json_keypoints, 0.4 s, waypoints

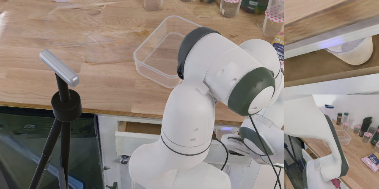R 276 -185 -90, 43 37 -82, -5 -90 -43, 0. Camera -571 47 1235, 63 5 -78, 7 -100 0
{"arm": {"points": [223.7, -229.3, 8.1, 276.1, -175.6, -86.0, 275.1, -193.5, -94.7]}}

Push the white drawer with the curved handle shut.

{"arm": {"points": [262.2, -233.0, 7.1, 323.6, -182.7, -83.4, 323.0, -200.9, -91.7]}}
